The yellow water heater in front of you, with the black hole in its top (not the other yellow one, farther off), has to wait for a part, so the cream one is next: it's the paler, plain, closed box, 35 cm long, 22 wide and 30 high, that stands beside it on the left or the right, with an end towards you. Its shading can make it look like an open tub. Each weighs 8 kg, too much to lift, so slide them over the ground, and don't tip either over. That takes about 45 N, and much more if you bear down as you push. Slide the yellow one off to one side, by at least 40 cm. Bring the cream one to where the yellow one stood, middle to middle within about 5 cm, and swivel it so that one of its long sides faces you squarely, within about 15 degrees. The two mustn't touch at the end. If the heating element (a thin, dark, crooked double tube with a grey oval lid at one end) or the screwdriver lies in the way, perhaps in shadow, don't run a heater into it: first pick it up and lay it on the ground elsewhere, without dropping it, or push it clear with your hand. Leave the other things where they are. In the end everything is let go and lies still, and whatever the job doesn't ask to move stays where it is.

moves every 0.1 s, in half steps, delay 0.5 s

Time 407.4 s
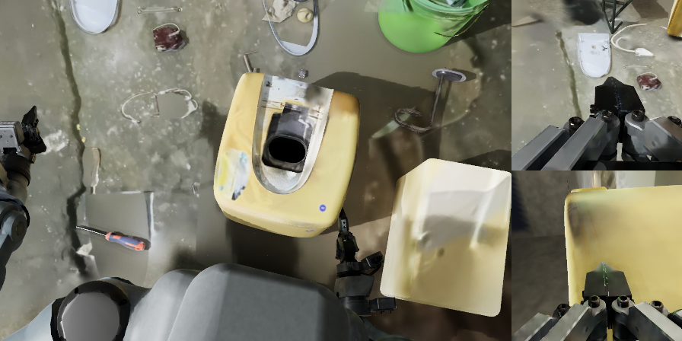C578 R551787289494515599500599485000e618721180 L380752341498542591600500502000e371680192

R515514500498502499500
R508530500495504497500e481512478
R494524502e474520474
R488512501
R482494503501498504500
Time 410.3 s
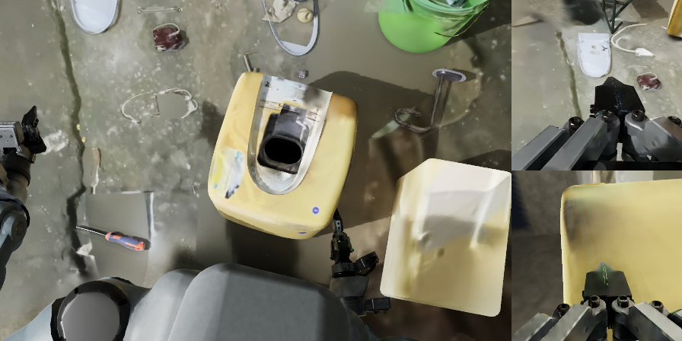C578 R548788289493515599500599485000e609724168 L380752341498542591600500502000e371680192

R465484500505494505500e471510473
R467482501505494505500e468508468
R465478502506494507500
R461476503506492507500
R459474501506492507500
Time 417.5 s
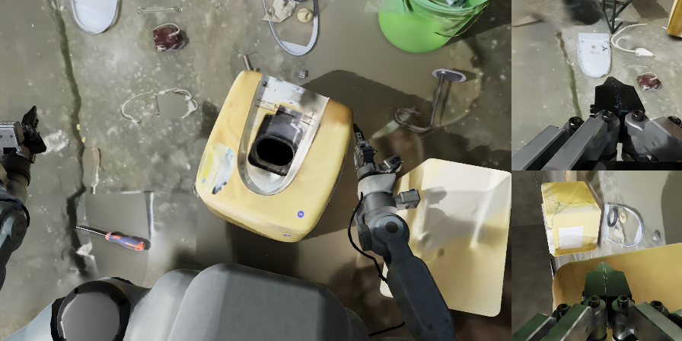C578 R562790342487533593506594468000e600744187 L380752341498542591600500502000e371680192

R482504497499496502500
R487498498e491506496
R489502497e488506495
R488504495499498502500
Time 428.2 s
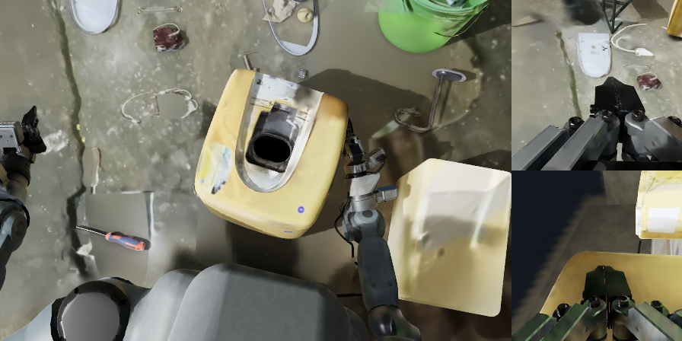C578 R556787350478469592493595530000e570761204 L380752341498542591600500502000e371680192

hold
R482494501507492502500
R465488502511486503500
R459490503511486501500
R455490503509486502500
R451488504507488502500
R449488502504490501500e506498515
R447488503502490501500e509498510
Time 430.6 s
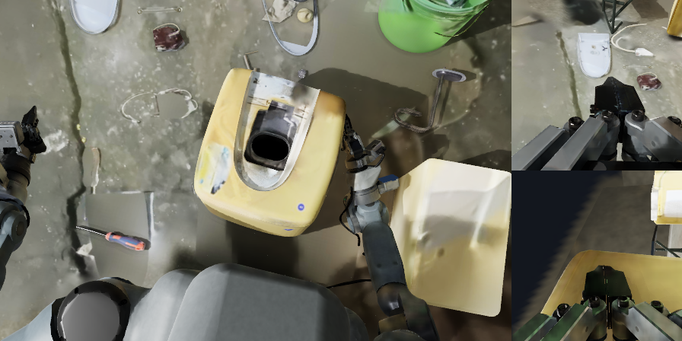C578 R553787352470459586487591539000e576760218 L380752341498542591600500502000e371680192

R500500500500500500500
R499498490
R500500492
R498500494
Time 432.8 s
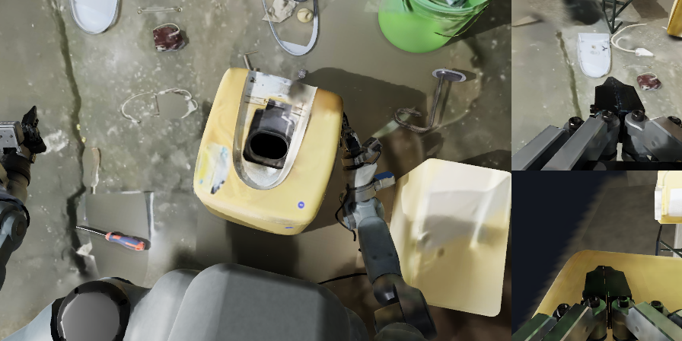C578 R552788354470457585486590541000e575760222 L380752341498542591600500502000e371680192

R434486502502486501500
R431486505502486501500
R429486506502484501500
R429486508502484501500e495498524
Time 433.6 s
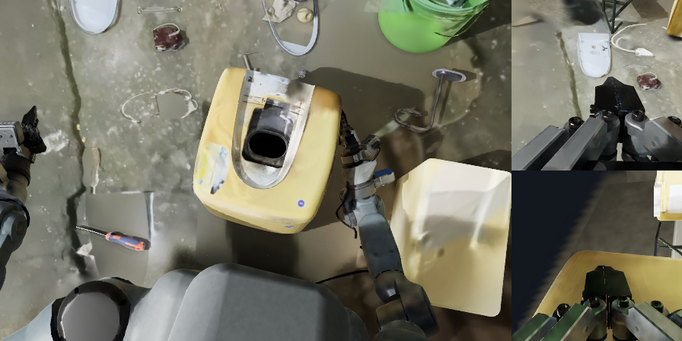C578 R551787355468458585485591540000e576759225 L380752341498542591600500502000e371680192

R426486509502484501500
R426486509502484501500
R426486509500484500500
R427486506500484500500
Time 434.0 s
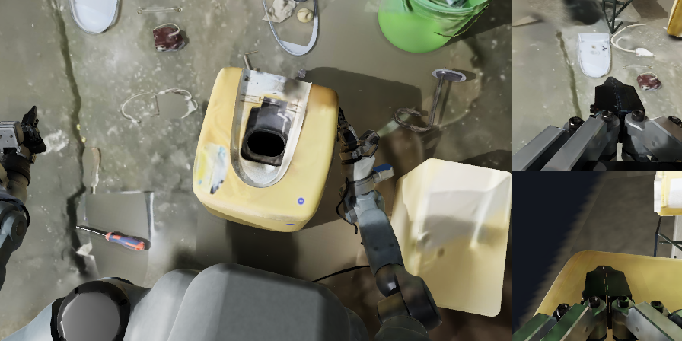C578 R549787357466457584485591540000e576758228 L380752341498542591600500502000e371680192

R500500500500500500500
R500500500500500500500
R484500496
R488496495
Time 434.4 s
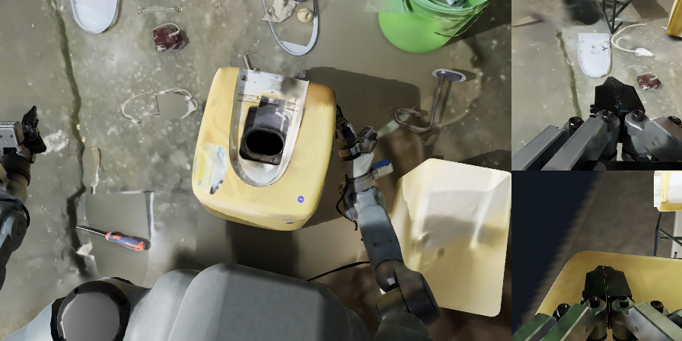C578 R547787359464458583483591539000e576757230 L380752341498542591600500502000e371680192

hold
hold
hold
hold
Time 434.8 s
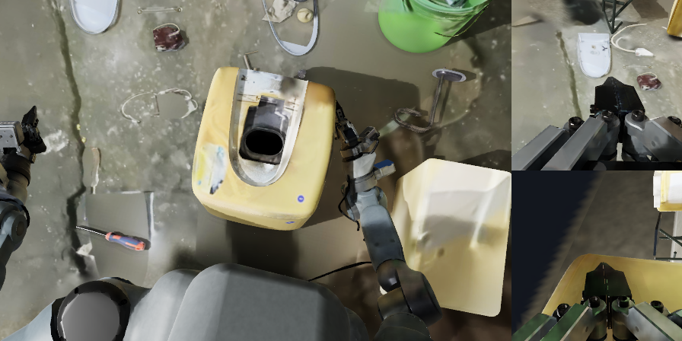C578 R548787359463458583483591539000e577757230 L380752341498542591600500502000e371680192

R477496498501498502500
R456490498502496501500
R449488498502494501500
R441486498503490503500
R439484497503488503500
R434484496505488503500
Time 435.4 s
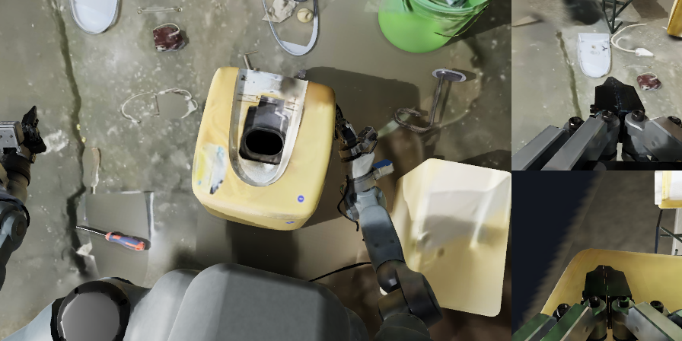C578 R547787358463458583483591539000e577757230 L380752341498542591600500502000e371680192

R432484497504486501500
R430484497504486501500
R430482495504486501500
R429482493505486503500
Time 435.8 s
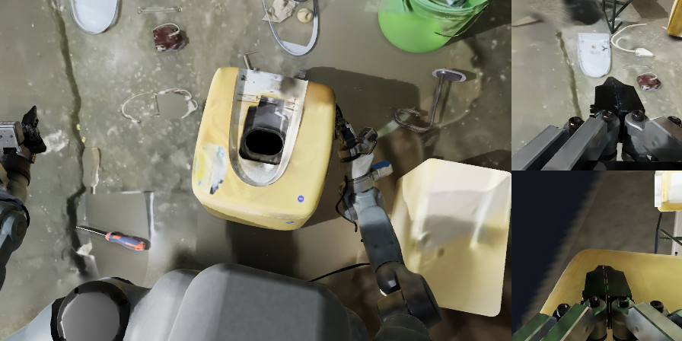C578 R547787358464458583484591539000e577758229 L380752341498542591600500502000e371680192

R427482494505486503500
R426482496502484501500e497498511
R428482496502484501500e499498511
R427482494502484501500
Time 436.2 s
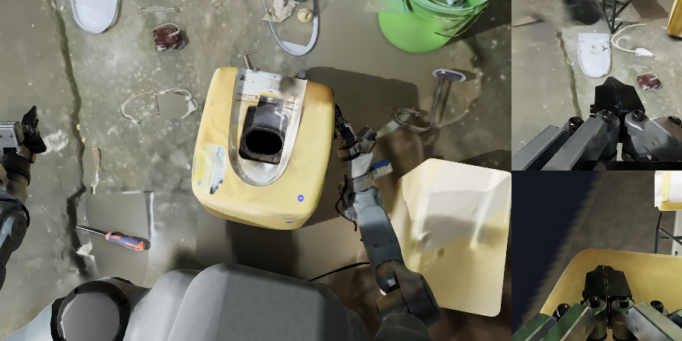C578 R547787359464458583484591539000e576758230 L380752341498542591600500502000e371680192

R429482493504484501500
R430482495502484501500
R428484496502484501500
R428482496502484501500
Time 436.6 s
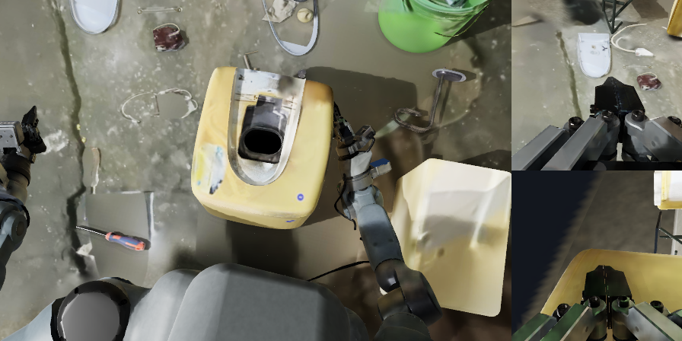C578 R546787360464458583483591538000e577757230 L380752341498542591600500502000e371680192

R428482496502484501500
R426482496502482501500
R426482496502482501500
R428482496502484501500
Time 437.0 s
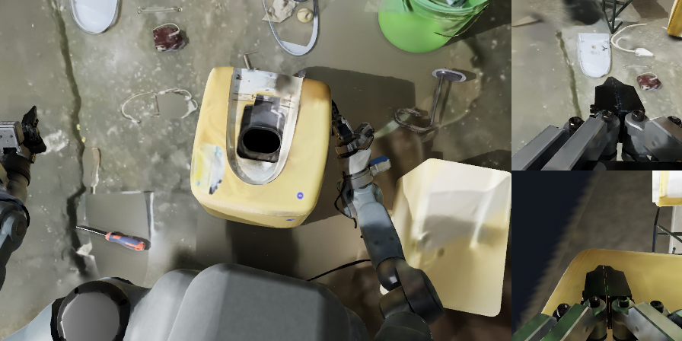C578 R544786361462459583483591537000e578757231 L380752341498542591600500502000e371680192

R430484495502484501500
R427484498502482501500e499496517
R427484498502482499500e501496516
R500500500500500500500
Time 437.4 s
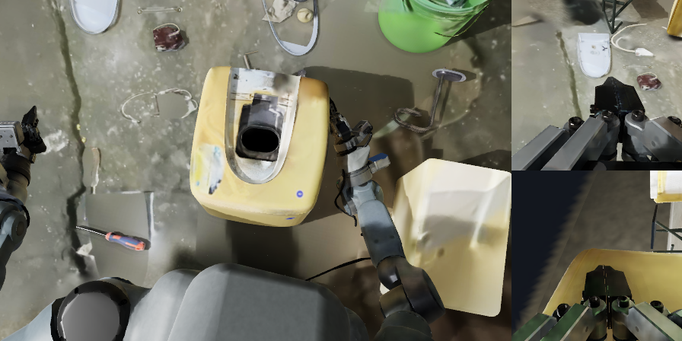C578 R543786362460461583483592535000e578756232 L380752341498542591600500502000e371680192

R500500500500500500500
R500498494
R500498494
R499500496
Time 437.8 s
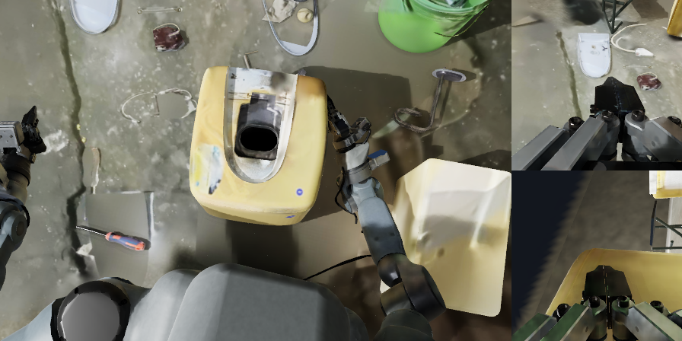C578 R542786363458461582482592534000e578756233 L380752341498542591600500502000e371680192

hold
hold
hold
hold
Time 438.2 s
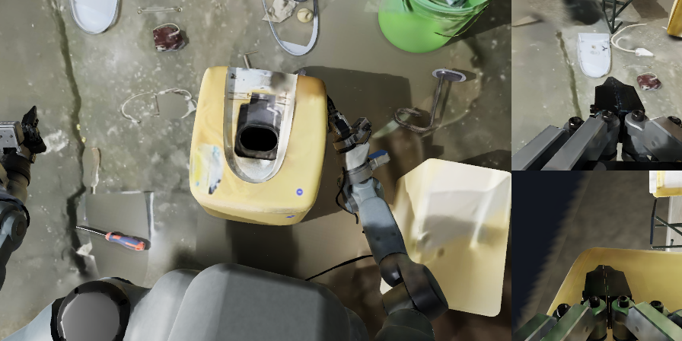C578 R542786363458461582482592534000e579756233 L380752341498542591600500502000e371680192

R514500475504512501500
R529502450507526502500
R530506429508532506500
R524504424510534505500
R511500453507522504500
R504502455496514501500
R511498443487514499500
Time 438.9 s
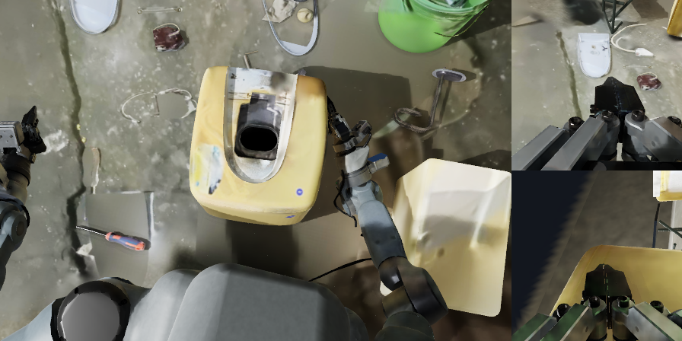C578 R543785360463459583484591538000e579757230 L380752341498542591600500502000e371680192

R507502423484512501500
R499498423487504499500
R496494426491498498500
R498498428489498499500
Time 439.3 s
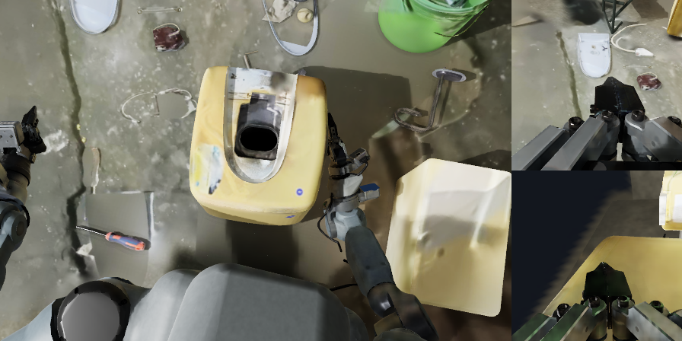C578 R546787348479455587490589544000e575760216 L380752341498542591600500502000e371680192

R498500449492498500500
R493498448498494501500
R493500440502490499500
R489506426500488500500
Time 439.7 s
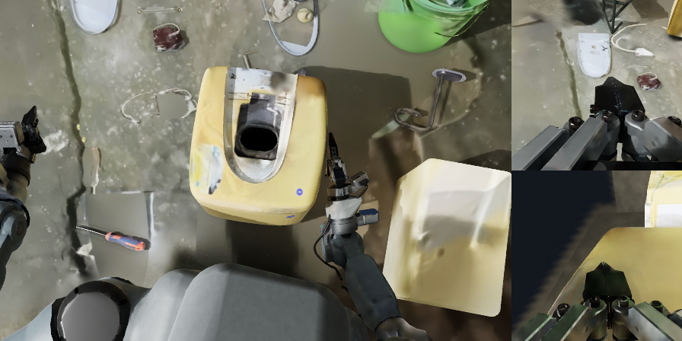C578 R547788334483464592493593535000e580758198 L380752341498542591600500502000e371680192

R491506448500492500500
R491502453502494501500
R491500453507496502500
R491508453504496501500
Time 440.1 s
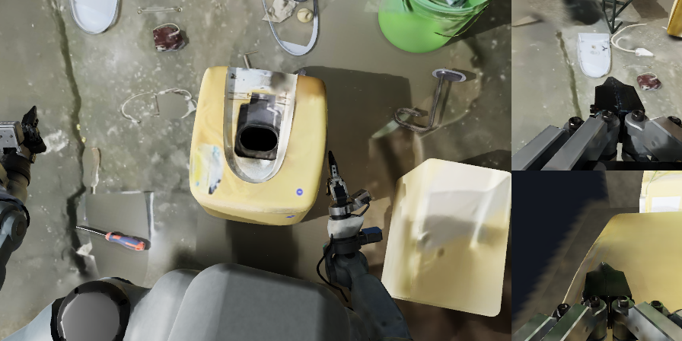C578 R545787322480467592493594532000e585754188 L380752341498542591600500502000e371680192

R491508463504498501500
R494504471
R495506476502498499500
R497502482
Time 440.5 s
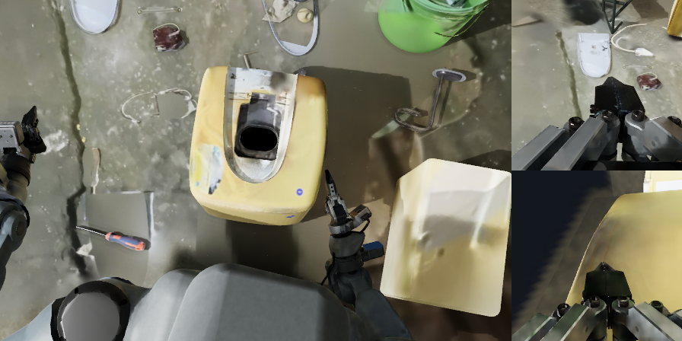C578 R543787310475465590490594534000e587751183 L380752341498542591600500502000e371680192

R495502491e487502489
R490502495500498500500e485504490
R491500498501498502500
hold
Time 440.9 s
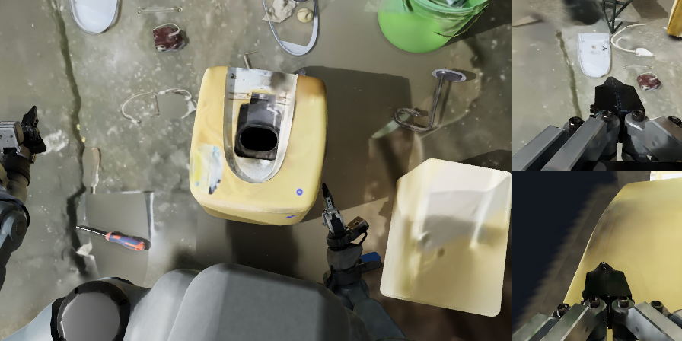C578 R541788303473462589489592536000e586750181 L380752341498542591600500502000e371680192

R496500501
R492500500500498500500
R494500500
hold
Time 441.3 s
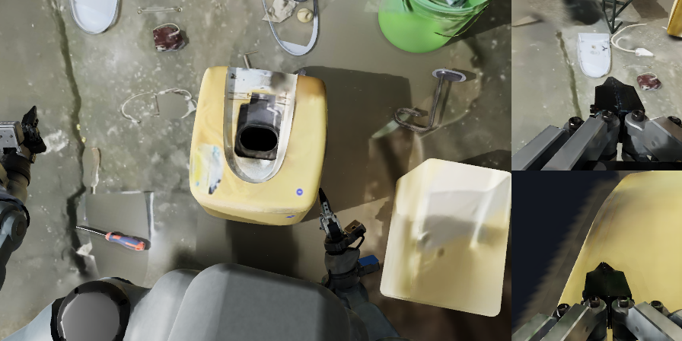C578 R538789301472461588488592537000e585751180 L380752341498542591600500502000e371680192

hold
hold
R484494494504492501500
R469490488509484504500
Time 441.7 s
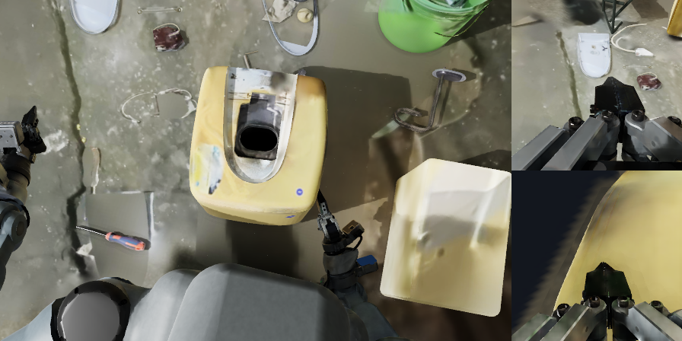C578 R537789300471461588487592536000e584751180 L380752341498542591600500502000e371680192

R468490489509484504500
R464490490507488502500
R462490490507490502500
R457488489505490503500
R455488488504490501500e481506493
R452486487504488501500e481506493
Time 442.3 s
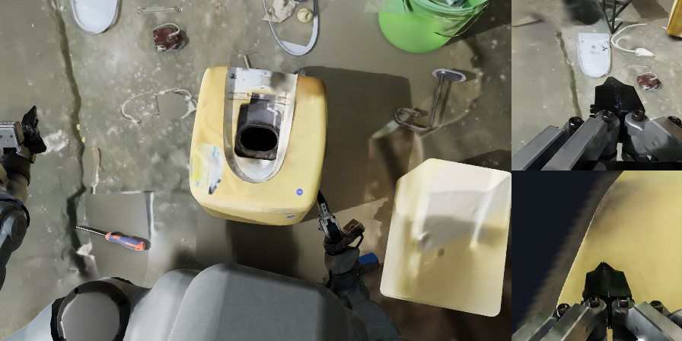C578 R537788300468459585485591538000e585751182 L380752341498542591600500502000e371680192

R450488485503488503500
R500500500500500500500
R500500500500500500500
R504498505
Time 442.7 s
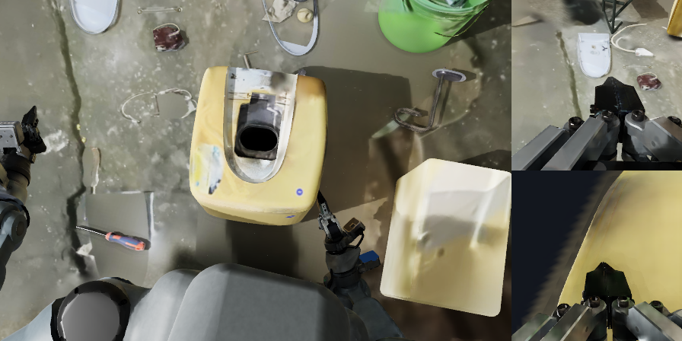C578 R537788300466457584484590540000e585752183 L380752341498542591600500502000e371680192

R504498505
R504498505
R503498503
R503498503
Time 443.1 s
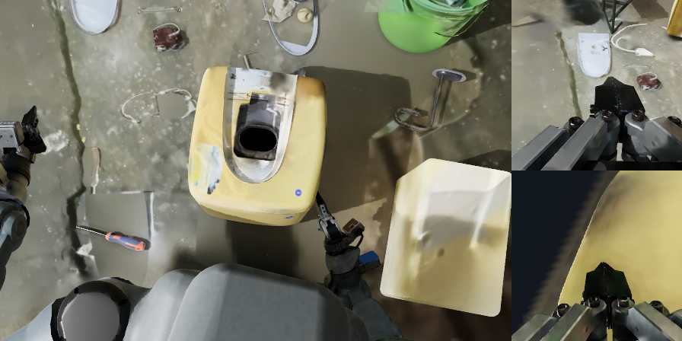C578 R536788299465457583483590540000e585752183 L380752341498542591600500502000e371680192

R503498503
R503498503
hold
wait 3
R504500505
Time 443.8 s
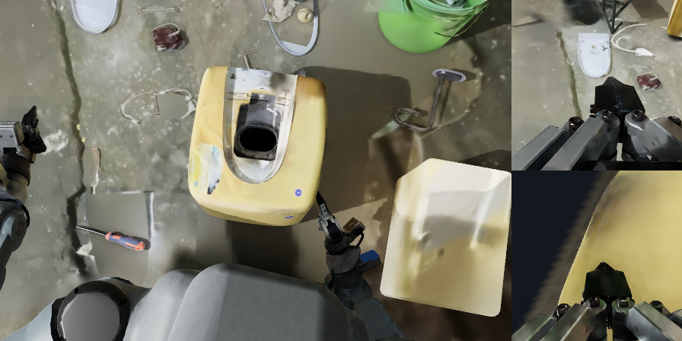C578 R536788299464457583483590540000e585752183 L380752341498542591600500502000e371680192

R507500510498498499500
R491496505500494500500
R472490498502492501500
R467492493502494501500
R462490492502492501500
R460490493502492501500
R458488491502492501500e482506495
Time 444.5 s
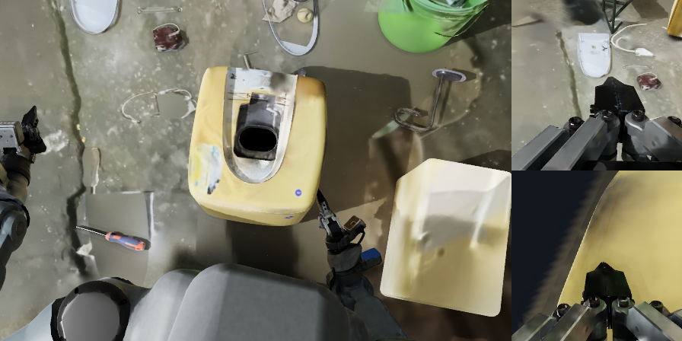C578 R537788300464457583483591539000e585752184 L380752341498542591600500502000e371680192

R455488490503490503500e479508493
R453486489503490503500
R451486487505488503500
R448486486505488503500
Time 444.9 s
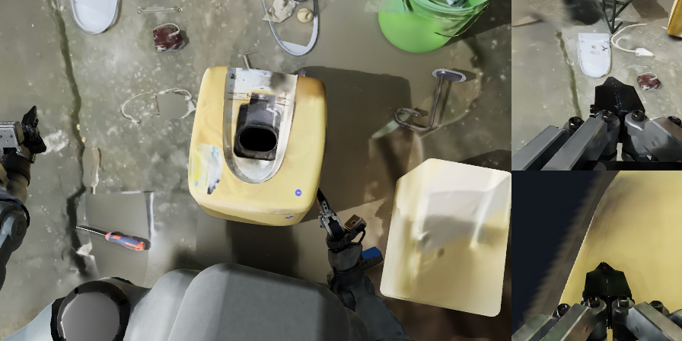C578 R537788301463457582483590539000e586752184 L380752341498542591600500502000e371680192

R446488484505486503500
R446488484505486505500
R444488485505486505500
R441488482505484503500
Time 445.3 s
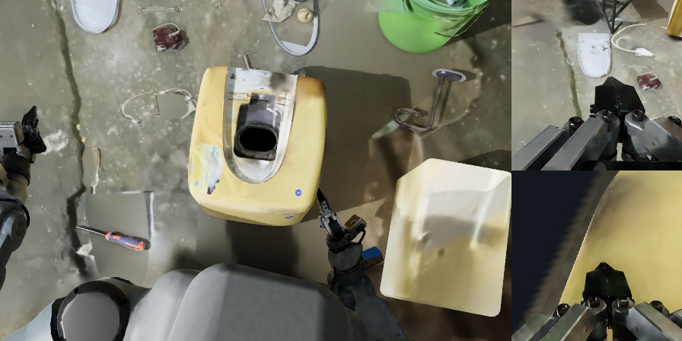C578 R537788301463457582483590539000e585752183 L380752341498542591600500502000e371680192

R439488482507484502500
R441488484507484502500e481510506
R447488488505486503500e481510506
R447488490503488503500
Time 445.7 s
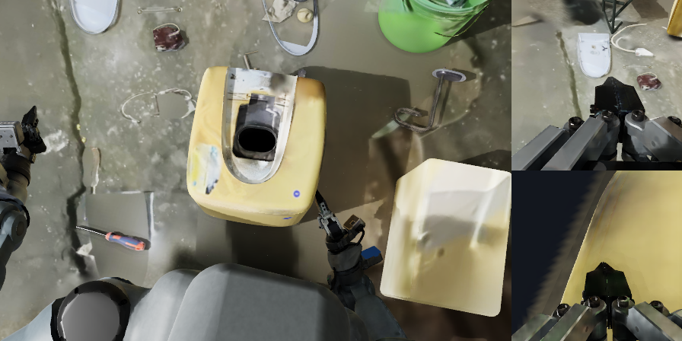C578 R536788300461456581481590540000e584752184 L380752341498542591600500502000e371680192

R450488492503488503500
R447488490503486503500
R447488490503486503500
R450488492502486501500
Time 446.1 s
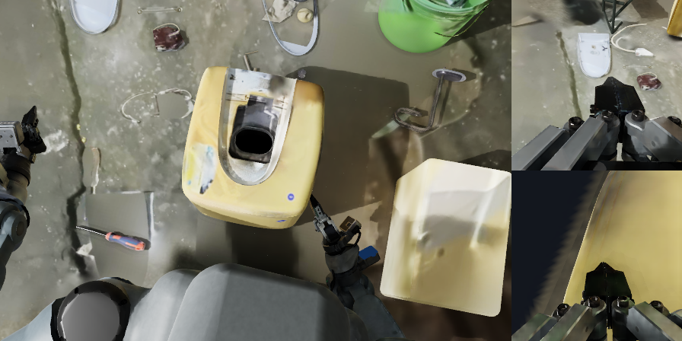C578 R532788297456454577478589541000e584753185 L380752341498542591600500502000e371680192

R500500500500500500500
R500500500500500500500
R504498505
R503500503
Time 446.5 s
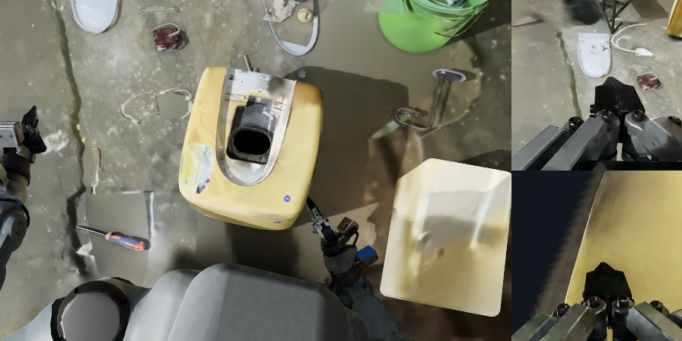C578 R530788296454453576476589540000e583753185 L380752341498542591600500502000e371680192

hold
hold
hold
R487498498500502500500
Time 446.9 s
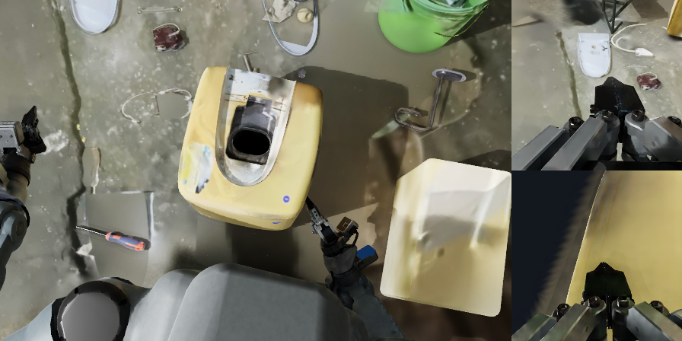C578 R530788295453453575476588540000e584753185 L380752341498542591600500502000e371680192

R472492496501506502500
R467492495
R463490494501498504500
R460490493502494501500
R459488493502492501500
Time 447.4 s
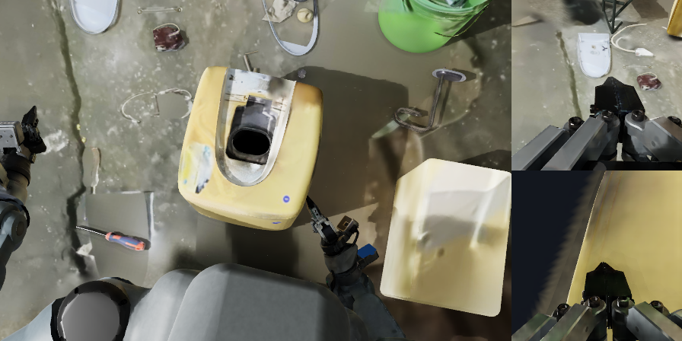C578 R530787296453453575476588540000e584753185 L380752341498542591600500502000e371680192

R456488492502492501500
R454488492503490503500
R454488490503490503500
R451486489502490501500e482506495
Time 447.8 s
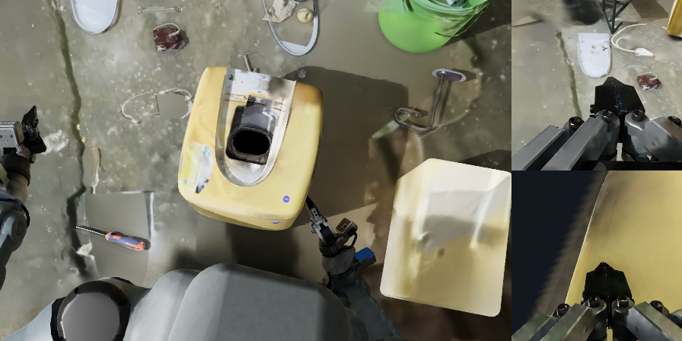C578 R530787296457453577478588541000e582753184 L380752341498542591600500502000e371680192

R449486490502488501500e482506495
R449486490503488503500
R452488491503490503500
R455486494503490503500
R457486494502490501500
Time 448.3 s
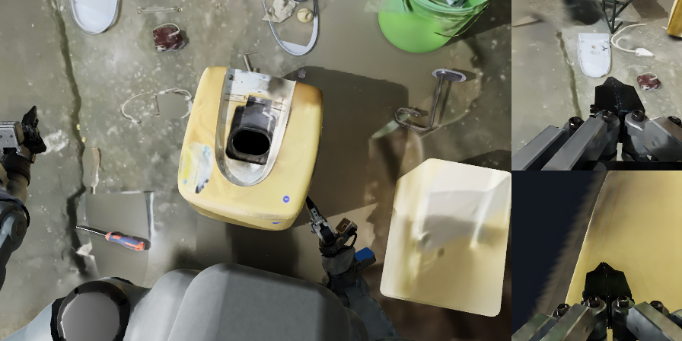C578 R530787296457453577478588541000e582753184 L380752341498542591600500502000e371680192

R457486494502490501500
R457486494502490501500
R457486494502490501500
R457486494502490501500
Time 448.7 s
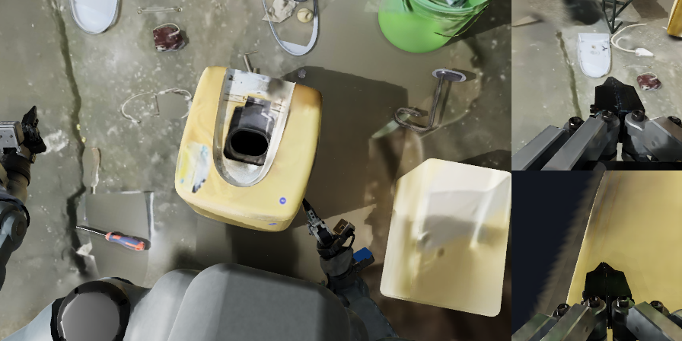C578 R528787294455453576477588540000e581753183 L380752341498542591600500502000e371680192

R457486494502490501500
R457486496502490501500
R457486496502490501500
R457486496502490501500
